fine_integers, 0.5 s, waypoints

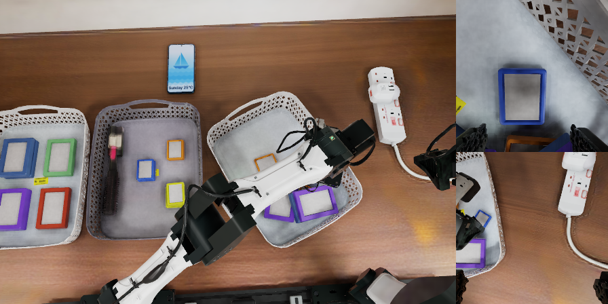R 241 -373 261, 53 23 -82, 24 -96 -11, 88. L 288 -184 51, 20 -11 -97, -31 -95 4, 56. Camera 16 28 905, 36 -1 -93, -4 -100 -1
24097,-37270,26146,-28202,-3031,-8525,8760,28838,-18398,5066,30105,-4749,3259,5611

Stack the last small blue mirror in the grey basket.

24120,-37259,26153,-28211,-3045,-8540,8760,29561,-18234,1702,30507,-4654,3489,5539
